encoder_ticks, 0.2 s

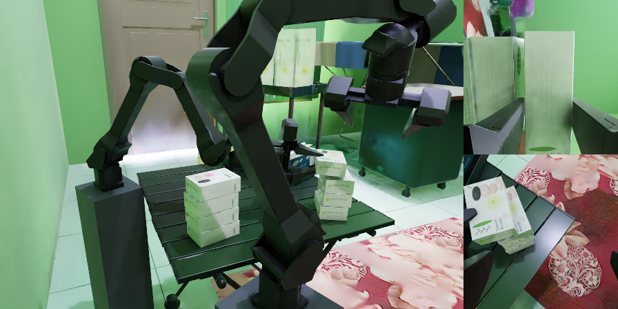R joints -15 64 71 -67 -23 -25, 261 -314 237, 55 25 -80, 30 -95 -9, 86. L joints -64 124 62 58 -19 -91, 300 -173 123, 71 -70 -7, 5 -5 100, 30. Camera -328 -551 373, 65 69 -31, 73 -69 0
1873,2775,2853,1287,1792,1760,86,1320,3457,2749,2708,1827,1014,30

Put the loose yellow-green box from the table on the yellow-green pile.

1873,2775,2853,1287,1792,1760,86,1321,3467,2747,2718,1828,1014,23
